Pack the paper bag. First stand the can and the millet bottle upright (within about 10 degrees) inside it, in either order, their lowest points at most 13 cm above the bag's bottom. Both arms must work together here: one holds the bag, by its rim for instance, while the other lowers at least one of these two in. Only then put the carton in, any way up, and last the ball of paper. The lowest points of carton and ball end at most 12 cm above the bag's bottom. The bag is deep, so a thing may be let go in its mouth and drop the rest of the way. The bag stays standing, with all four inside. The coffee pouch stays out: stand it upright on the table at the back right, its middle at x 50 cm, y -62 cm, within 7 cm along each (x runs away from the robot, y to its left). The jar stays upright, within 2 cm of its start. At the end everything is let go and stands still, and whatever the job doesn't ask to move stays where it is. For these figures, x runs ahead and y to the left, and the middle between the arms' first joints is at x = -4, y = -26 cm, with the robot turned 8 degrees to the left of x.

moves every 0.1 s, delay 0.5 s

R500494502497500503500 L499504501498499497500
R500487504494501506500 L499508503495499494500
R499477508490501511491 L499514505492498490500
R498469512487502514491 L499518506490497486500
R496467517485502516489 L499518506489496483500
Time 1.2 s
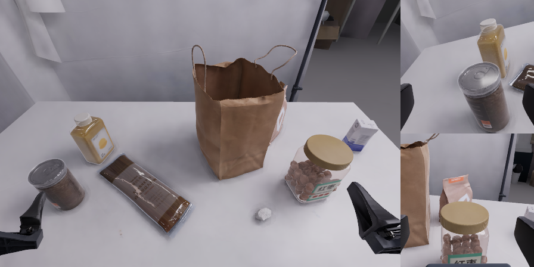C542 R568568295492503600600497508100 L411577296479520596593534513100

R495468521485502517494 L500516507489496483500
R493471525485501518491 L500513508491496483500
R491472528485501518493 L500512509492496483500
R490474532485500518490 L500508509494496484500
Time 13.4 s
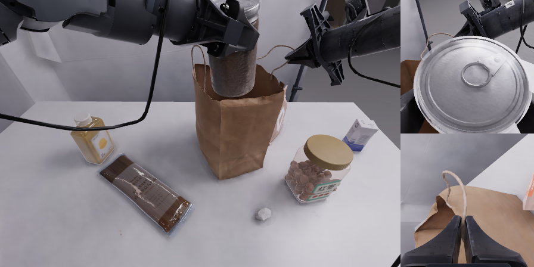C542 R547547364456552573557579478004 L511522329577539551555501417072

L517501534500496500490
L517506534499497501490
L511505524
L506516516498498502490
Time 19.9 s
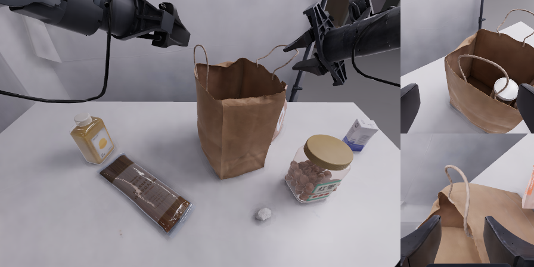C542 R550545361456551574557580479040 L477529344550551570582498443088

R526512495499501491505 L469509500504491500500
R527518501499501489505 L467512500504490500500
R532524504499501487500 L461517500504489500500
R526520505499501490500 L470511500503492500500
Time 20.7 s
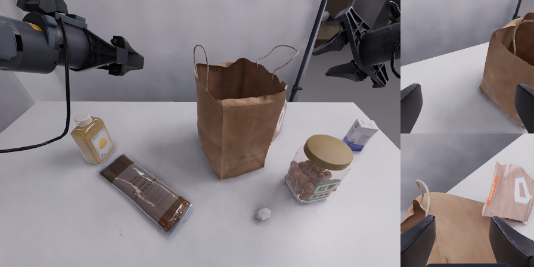C542 R566548358467557575569569477051 L456539343536550579591499459084

R528523504498501489507 L473514501503492500495
R530525503498501488507 L471517501504491500495
R535528503497501487500 L467522501504489500500
R528523502497501490500 L474516501503492500500
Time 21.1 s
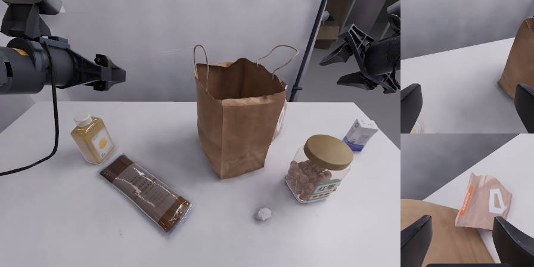C542 R575555359475561575576560476057 L446546343527549583595500469084

R528524500497500489507 L474516502503492500500
R530525499497500488507 L472519502504492501500
R535528498496500486500 L468525502504490501500
R528523499497500489500 L475520502503492501500
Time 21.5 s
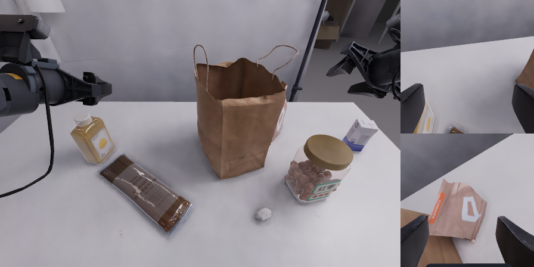C542 R583563360483565574583550474064 L437554343519548585598499478080

R529523497496499489508 L476522503502493501500
R531525496496499488508 L475526504502493500500
R535529494495498487500 L472532504502492500500
R526523495496499490500 L479523503502494499500
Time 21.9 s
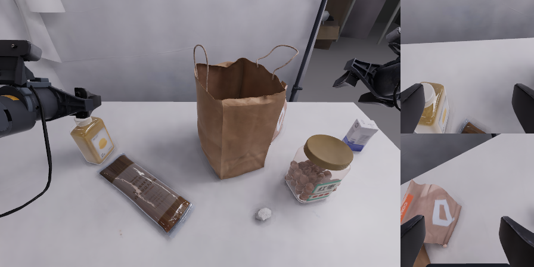C542 R592570360492569572588539473070 L428561343511547588599500487080

R525522494496498490507 L485518501503497500495
R525521494496498490507 L489514501503498500495
R527522493495498490500 L489514501502498500500
R524520493495499491500 L490513500
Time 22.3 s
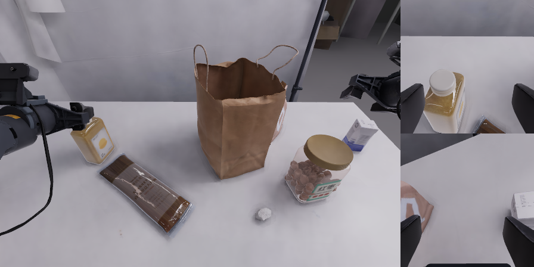C542 R602578358500573569593524474077 L419571344501547588600500498080

R518516494496499493500 L493509500501498500500
R515513495497499495500 L497505500
R513512495498499495500 L499502501
R512511496498499496500
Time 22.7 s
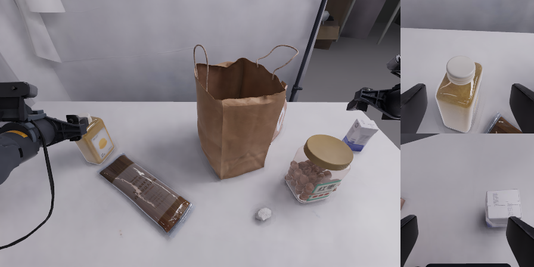C542 R609583357505575566596515476084 L416576344499545589600500501075

R511510496498500497500
R510509496498500497500
R510509496498500497500
R510510496497500497500
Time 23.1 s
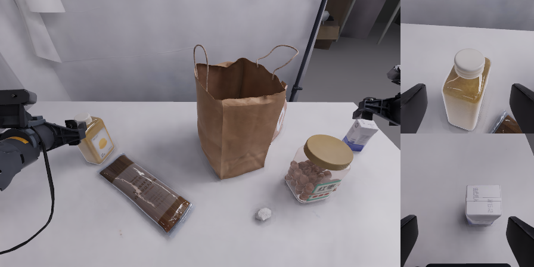C542 R613587355509576564597507477084 L414578344497545589600500503075

R509508497498500498500
R506506497
R505504498
R503504498
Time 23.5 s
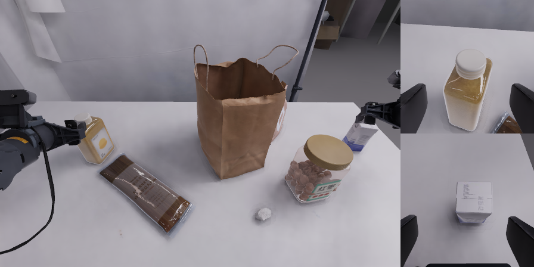C542 R616589354511577563598504478084 L414578344497545589600500503075

R503503499
R503503499
R502502499
R501502499
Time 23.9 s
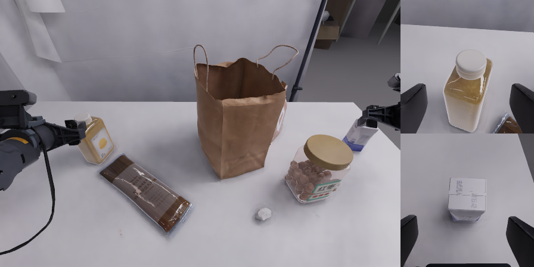C542 R617590354512578562598501480084 L414578344497545589600500503075

hold
hold
hold
hold
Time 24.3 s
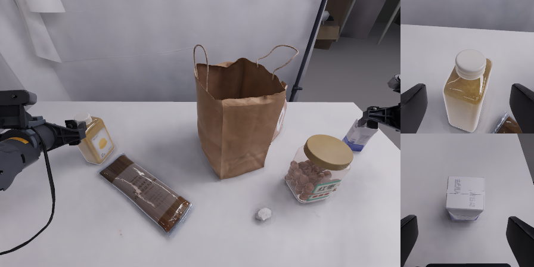C542 R618591353512578562598501479084 L414578344497545589600500503075

R501507506 L500505508502500500500
R503513512 L500511515504500500500
R505520519 L501516525506499500500
R506522525 L501518532508499500500
R505519526 L500514533507499501500
R504516525 L499506533506499501500
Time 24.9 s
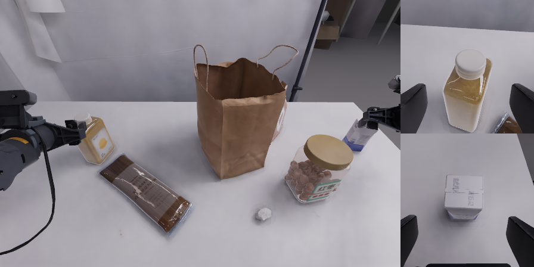C542 R618592353513578561598501479084 L414579344497544590600500503075

R502511521 L499499528505500501500
R501506518 L499497523504500500500
R500500513 L499495514
R499496509 L500494509
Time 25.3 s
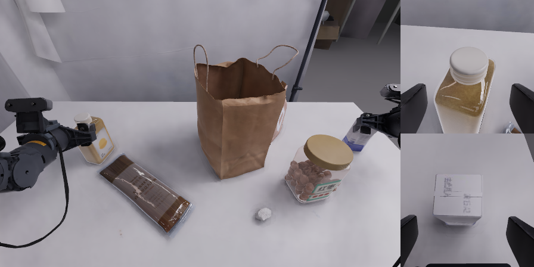C542 R620601358512579560597502477084 L414587353497541591600500503075

R498494507501499498460 L500493505502500500460
R498494506501499498460 L501494504502500500460
R498494506501499499460 L501494504502500500460
R500495505501499498460 L500495503501500500460
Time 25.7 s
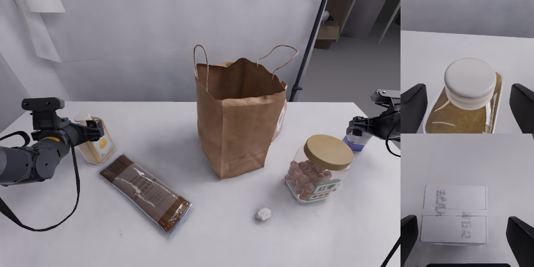C542 R621607362512579560597502477084 L414589360496538592600501504075

R500495504501499499460 L499495503501500500460
R501495503501499499460 L499496503501500500460
R500495502501499499460 L500496502501500500460
R500486502 L500487501
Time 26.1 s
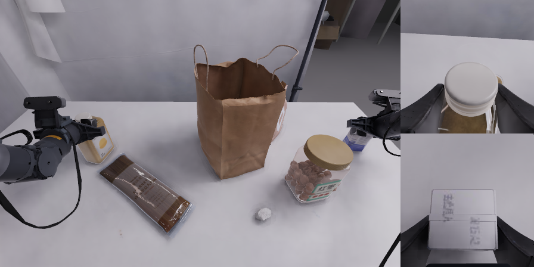C542 R621606363512579560597502477051 L414589360496538593600500504040

R500477501 L500477501
R500463501 L500463500
R500451501 L500449500503500500490
R500450501 L499442502506500500490
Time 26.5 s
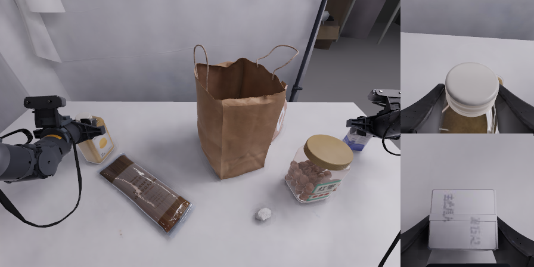C542 R621606364513579560597502477050 L414589361496538592600500504040

R500456500 L497438504509499500490
R500472499 L496449504510499500490
R499485499 L496462503510499501490
R499492499 L497471503509498500490
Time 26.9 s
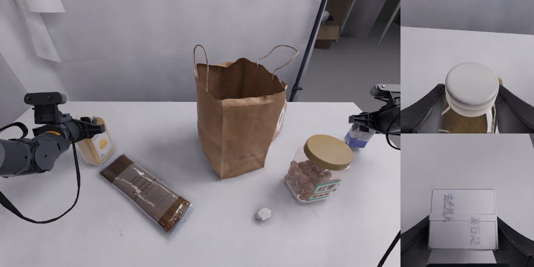C542 R621599364512580559598501479050 L415587360498546589600500502040

R499493499 L497473503509499500490
R500493500 L498473503509499500490
R500492500 L498472503509499500490
R500493500 L498475503509499501490
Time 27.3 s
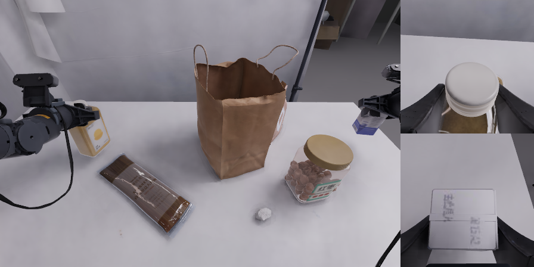C542 R621590364512579560598501479050 L415578360498545589600500502040

R500495500 L498480503507499501490
R500497501 L498488502504499500490
L499496501
hold
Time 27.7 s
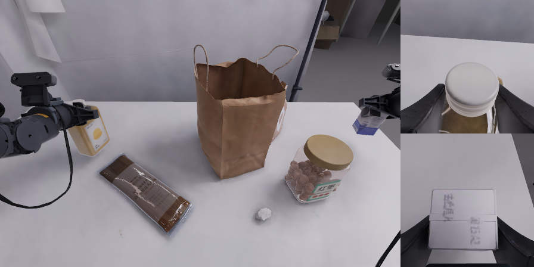C542 R621589364512579560598501479050 L415576360497544590600500503040

hold
hold
L505492505497502500490
L510483510493504500490
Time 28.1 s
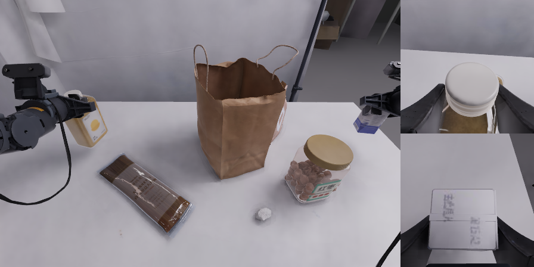C542 R621588364513579560598501478050 L414571361497538592600500503040

L520471524492509500490
L528465534493513500490
L534462539496514500490
L538464539498515500490
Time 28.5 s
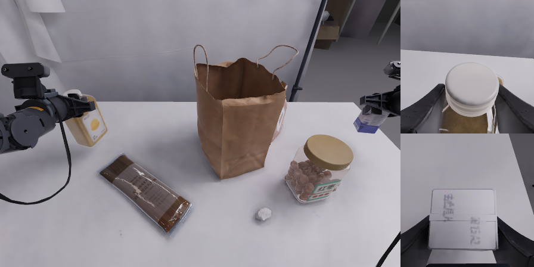C542 R621588364513579561598501478050 L415570362497539592600500503040

L540464536499514498490
L541464534500512498490
L543462530501512498490
L545461528502511499490
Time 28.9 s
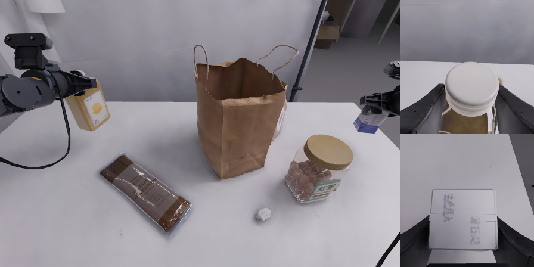C542 R621588364513579561598501478050 L420557372505542590600501494040

L546460525503512499490
L547459523504511498490
L548459520504512498490
L549459518504512498490
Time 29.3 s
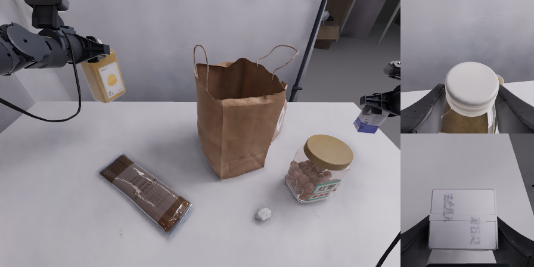C542 R621588364513579561598501478050 L432543385518539590598500481040

L553461510505512498490
L555463502505512497490
L552473491504512497490
L547481483502511497490
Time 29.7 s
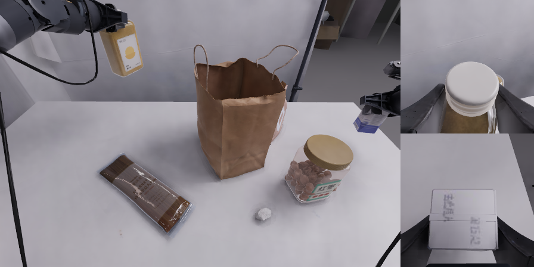C542 R621588364513579561598501478050 L447529395530533590595500468040

L544486479501510498490
L529491485500507498490
L529493482500507498490
L531495478500508498490
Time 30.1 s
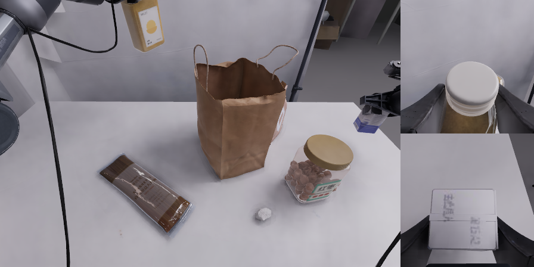C542 R621588364513579561598501478050 L466515397544525586589501455040

L536494473501509498490
L529492478502507498490
L530490475502507498490
L532491472501508498490
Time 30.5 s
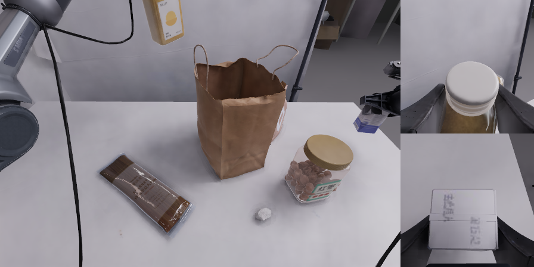C542 R621588364513579561598501478050 L475512393550524583586501448040

L534493469501509499490
L526494476501507499490
L527495475501507499490
L530495472500508498490
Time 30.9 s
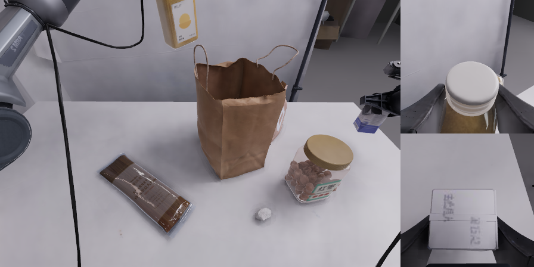C542 R621588364513579561598501478050 L485512386557523579581500441040

L529496473500507499490
L532499471500508499490
L535503470499509499490
L530517480498507502490
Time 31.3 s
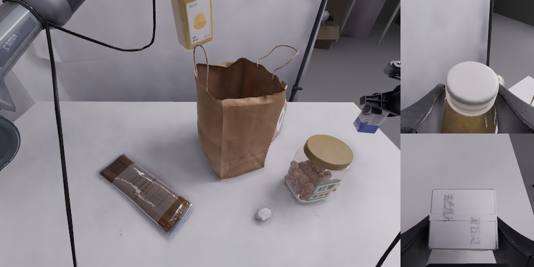C542 R621588364513579561598501478050 L494511379563523574576501435040

L523527490496504504490
L514525497496502504490
L508525502496500504490
L506524504497500504490
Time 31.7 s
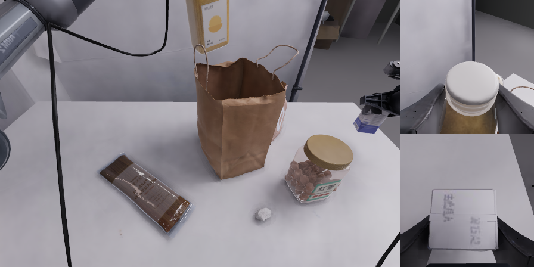C542 R621588364513579561598501478050 L504512371569523569571501429040

L506525504497500504490
L507524503497500503490
L506518502498500503490
L506515501498500503490
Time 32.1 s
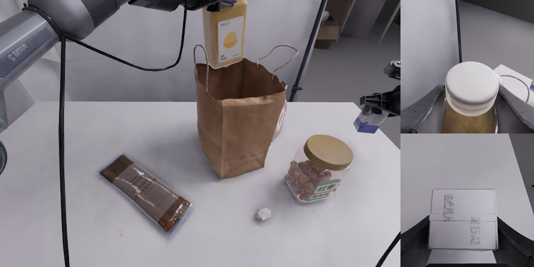C542 R621588364513579561598501478050 L510519368570529565568501426040

L504512500
L504511500
L504511500498500502490
L505511500
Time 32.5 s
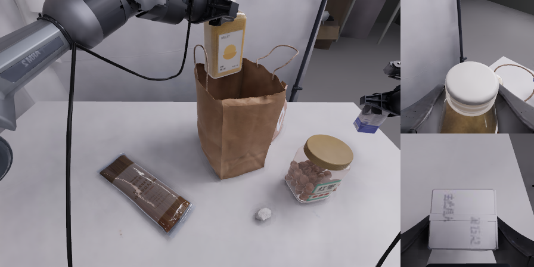C542 R621588364513579561598501478050 L511526369569533564568501427040

L505511500
L504509499
L503506498
L503504498
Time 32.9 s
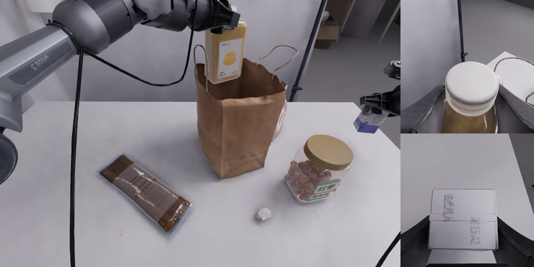C542 R621588364513579561598501478050 L512529370568535564568502427040

L503503498
L503503498
L502502498
L502502498
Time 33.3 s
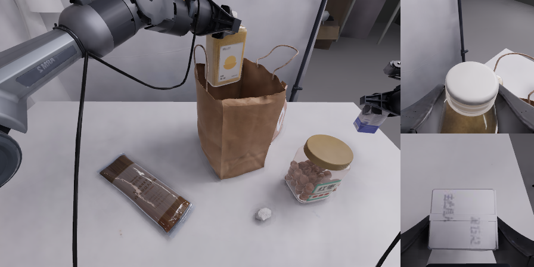C542 R621588364513579561598501478050 L512531370568536564568502427040

L501502499
hold
hold
hold
hold
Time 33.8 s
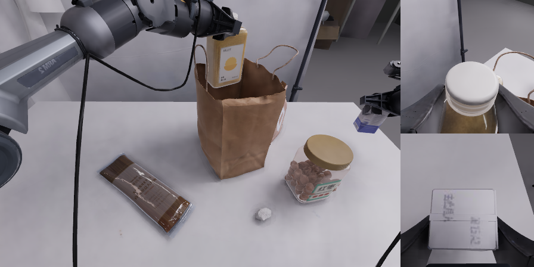C542 R621588364513579561598501478050 L513532370568536564568502427040

hold
L500499500499500500522
L500499500499500500522
L500499499499500500519
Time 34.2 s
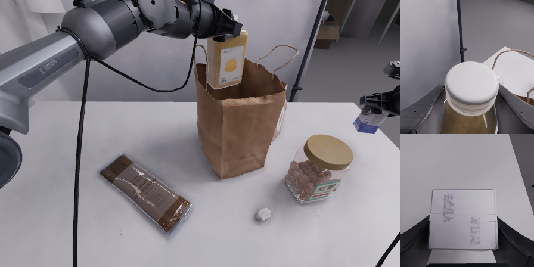C542 R621588364513579561598501478050 L513532370568537564568502426040

L501513500496501503500
L503528503493501505500
L503530504493501506500
L502525504494501505500
R492490500501500500490 L492514494496500503500
R484480501503499501490 L481501485
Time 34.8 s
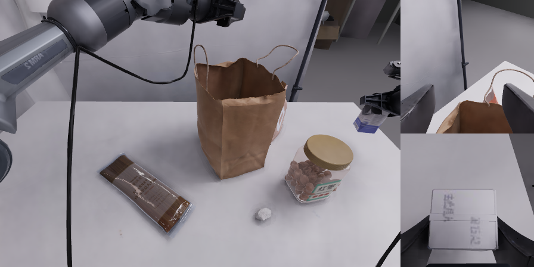C542 R621588364513579561598501478050 L512523369569528566569503427061

R477470501504498501490 L470489478500498501500
R473463499505497501490 L464478475502497499500
R473462499505498502490 L464476475503496498500
R472463497505498502490 L462481477502494499500
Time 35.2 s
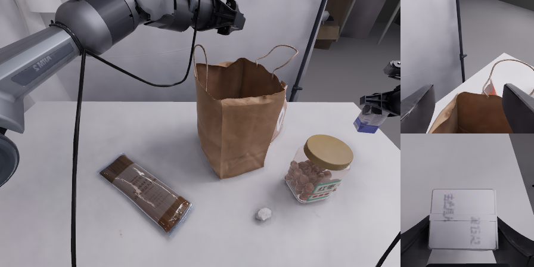C542 R621588365513579561598501478050 L513531369568536564568501426061

R472463496504498502490 L460485480502492499500
R473464494504498501490 L459486482502490499500
R473464492504498501490 L457489485502488499500
R473464491505498502490 L456490486502487499500
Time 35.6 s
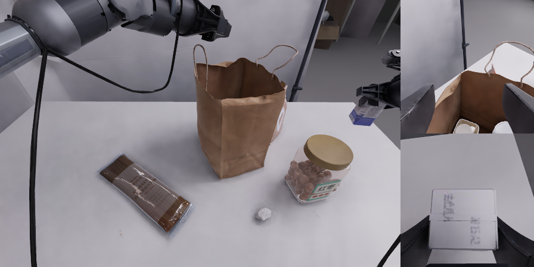C542 R613578365510576564598503481050 L502528362566538565570501428061

R474465491505498502490 L456492487502486499500
R474465489505498502490 L456493487502486499500
R473465488505498502490 L456494486503485498500
R473466487504498502490 L457494485503486498500
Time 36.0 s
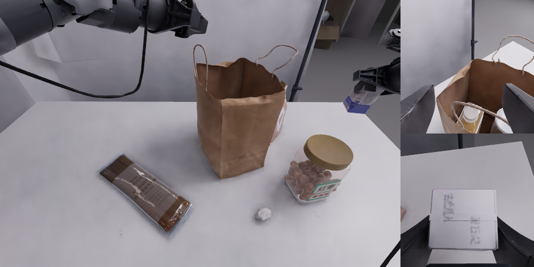C542 R604567364507573568598506483050 L489526355560539570576501435061

R474467486504498502490 L463494486504488498500
R477469485504498502490 L471493488504491498500
R481474486504499502490 L478494491504493498500
R485478488503499501490 L483494493504495499500
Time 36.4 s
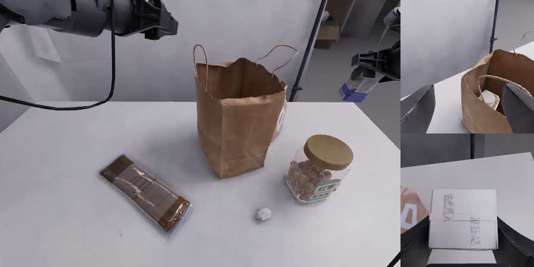C542 R595557361504570571599509486050 L475526351548539578585500448061

R490484492 L488494495504496499500
R492487493502499500490 L493493497503498499500
R493488493 L496493498503499499500
R493489494502500501490 L498493498
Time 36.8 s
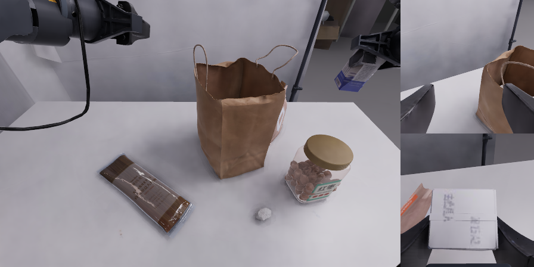C542 R587547357500567574599512489050 L465526347539538584591500458061

R494490494 L499494498
R495490495502500501490 L499493499
R495490495 L499494499
R495489495502499500490 L499494499
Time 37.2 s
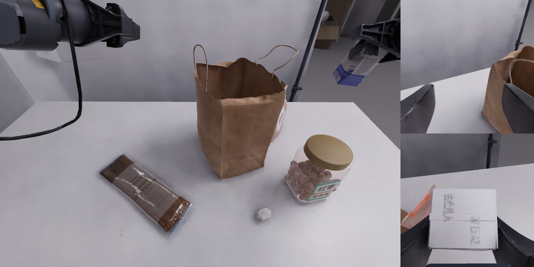C542 R583543355499566575599513490050 L462526346536537586592500461061

R496491496 L499496499
R498493497
R499495498
R499496499
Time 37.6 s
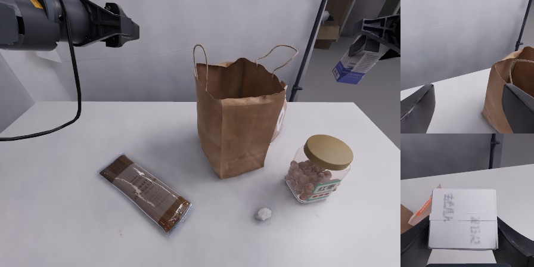C542 R581541354498565576598514490050 L462525346536536586592500461061

R499496499
R500496499
R500496499
R500498500
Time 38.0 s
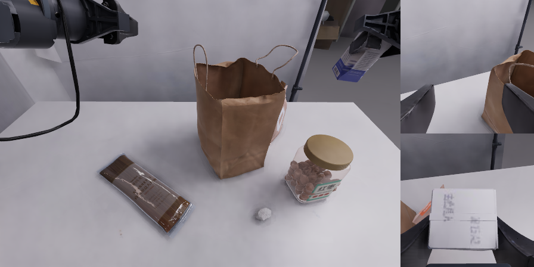C542 R580540353498565576599514491050 L462524346536535586592500461061

hold
hold
hold
R488494497501498501490
R477489493502496501490
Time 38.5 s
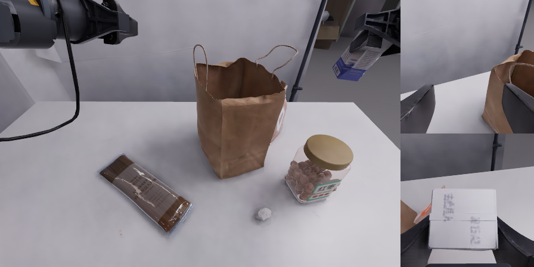C542 R580539353498564577599514491050 L462524346536535586592500461061

R466484489503493502490
R463482486503492502490
R462482485502492502490
R462484484502492503490
R462485484502492503490
R463486484501492503490
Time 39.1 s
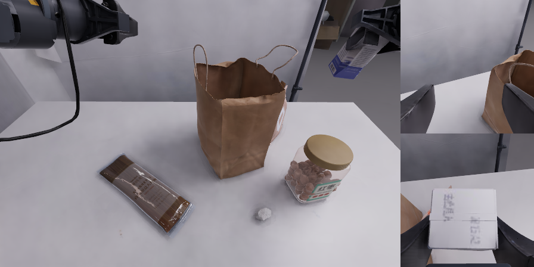C542 R574536351494563578599515495050 L462524346536535586592500461061

R460488488501491502490
R459490492501491501490
R458492495501490501490
R458496502500490501490
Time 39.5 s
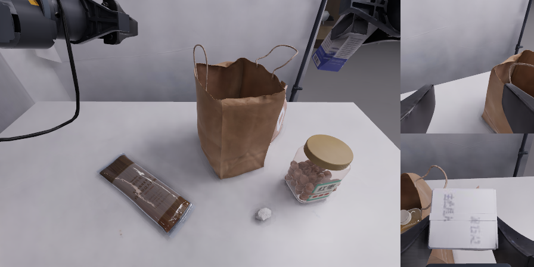C542 R561530346485560579598518506050 L462524346536535586592500461061

R457500508499490501490
R457505512498490500490
R457507514498491499490
R457506515498491499490
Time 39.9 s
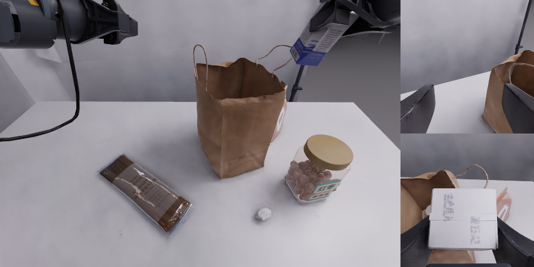C542 R547525342475557578597520517050 L462524346536535586592500461061

R460506514499491499490
R460506514499492499490
R459507514498492499490
R470506511498494500490
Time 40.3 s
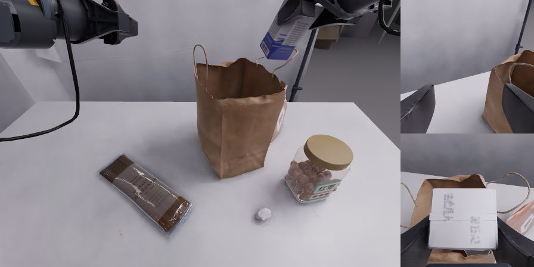C542 R532523345465557574594521528050 L462524346536535586592500461061

R479520509497496499490
R483531509495497498490
R487542509494498498490
R490550509493499497490
